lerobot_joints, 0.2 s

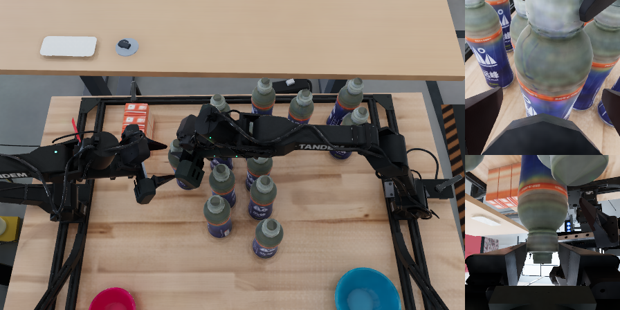R joints -5 121 117 -30 10 7, 84 136 260, 25 79 -56, -95 30 0, 39. L joints 10 45 33 -19 -8 -4, 72 175 200, 28 -81 -52, -95 -32 -1, 80. Camera -293 4 1018, 42 1 -91, -1 -100 -1
{"right_j1.pos": -5.2, "right_j2.pos": 121.0, "right_j3.pos": 116.8, "right_j4.pos": -30.2, "right_j5.pos": 10.4, "right_j6.pos": 6.9, "right_grip.pos": 48, "left_j1.pos": 9.9, "left_j2.pos": 45.3, "left_j3.pos": 33.5, "left_j4.pos": -19.0, "left_j5.pos": -8.1, "left_j6.pos": -4.1, "left_grip.pos": 100}

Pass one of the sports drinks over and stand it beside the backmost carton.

{"right_j1.pos": -5.2, "right_j2.pos": 121.0, "right_j3.pos": 116.8, "right_j4.pos": -30.2, "right_j5.pos": 10.4, "right_j6.pos": 6.9, "right_grip.pos": 0, "left_j1.pos": 12.2, "left_j2.pos": 50.0, "left_j3.pos": 37.2, "left_j4.pos": -19.0, "left_j5.pos": -4.8, "left_j6.pos": -3.0, "left_grip.pos": 100}
